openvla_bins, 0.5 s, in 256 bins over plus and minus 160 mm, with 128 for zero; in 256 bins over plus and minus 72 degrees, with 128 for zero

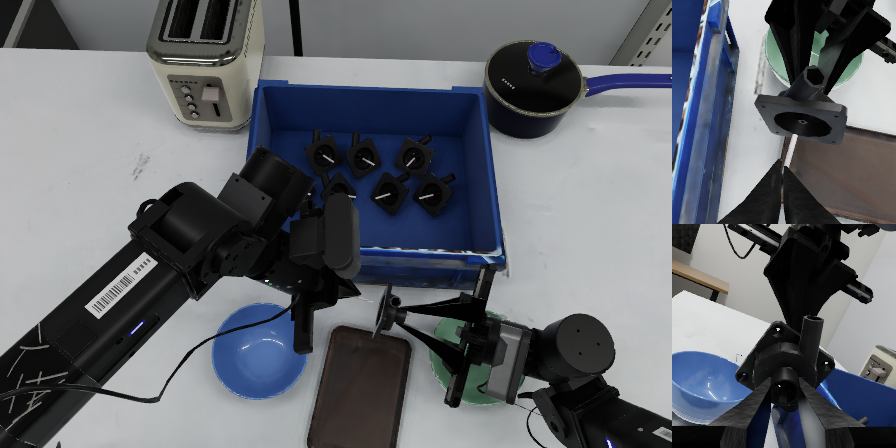R 85 111 635, -96 -26 2, 27 -96 2, 17. L 14 80 618, 63 37 69, -1 88 -47, 2. Camera 776, 0 -44 -90

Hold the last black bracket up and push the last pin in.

128 128 128 142 132 128 0 134 132 133 132 117 135 0
